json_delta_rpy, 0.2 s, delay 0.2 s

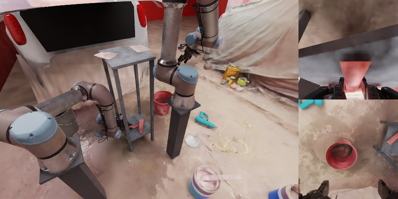R 355 -638 705, 36 16 -92, -17 98 10, 88. L 352 -88 197, -27 -75 -60, 94 -34 0, 34. Camera -452 149 1213, 67 -38 -64, -50 -86 -2

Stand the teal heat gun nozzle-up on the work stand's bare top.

{"left": {"grip": 0.54}}
